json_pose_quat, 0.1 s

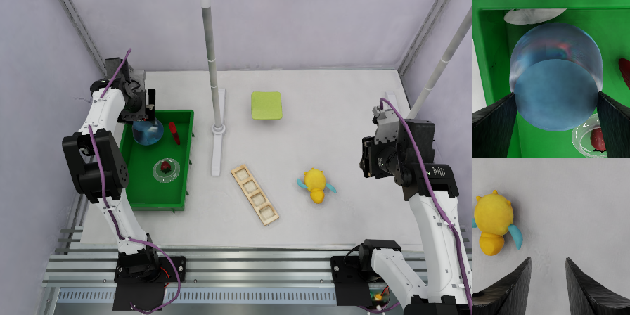R 236 -293 198, 70 14 -71, 19 -98 0, 30. L 451 366 114, 46 0 -89, 0 -100 1, 68. Camera -171 20 941, 50 4 -87, 1 -100 -4
{"right": {"position": [0.236, -0.293, 0.198], "rotation": [0.038, -0.919, -0.087, -0.382], "gripper": 0.030}, "left": {"position": [0.451, 0.366, 0.114], "rotation": [0.002, 0.972, 0.002, 0.236], "gripper": 0.068}}

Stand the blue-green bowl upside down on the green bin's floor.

{"right": {"position": [0.236, -0.292, 0.199], "rotation": [0.040, -0.919, -0.088, -0.382]}, "left": {"position": [0.450, 0.365, 0.099], "rotation": [0.003, 0.975, -0.007, 0.221], "gripper": 0.052}}
